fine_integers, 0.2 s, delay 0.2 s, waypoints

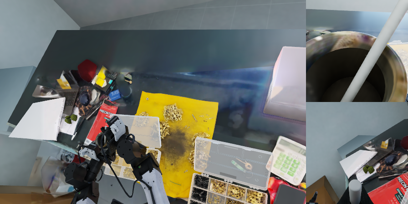R 339 325 285, 20 98 6, 84 -14 -52, 5. L 301 361 176, 97 0 -26, 1 -100 2, 71. Camera 322 -140 875, 25 43 -87, 30 -89 -35
33938,32517,28487,-14595,-6384,-9691,540,30085,36050,17569,24897,244,19042,7103

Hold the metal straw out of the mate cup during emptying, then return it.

34108,32735,27832,-14634,-6375,-9852,0,30085,36019,17593,24992,263,19060,2995
